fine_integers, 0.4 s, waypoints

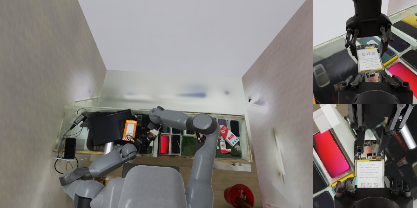R 467 -26 22, 0 0 -100, 46 89 0, 67. L 412 5 34, 61 -44 -67, -59 -81 -1, 33. Camera 74 -36 1360, 42 1 -91, 6 -100 1
46739,-2635,2232,-7419,-30492,48,6746,41215,508,3364,25281,-8287,11367,3263

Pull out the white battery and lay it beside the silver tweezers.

46910,-2696,1804,-7476,-30524,62,6710,41163,323,2928,25247,-8295,11351,3214
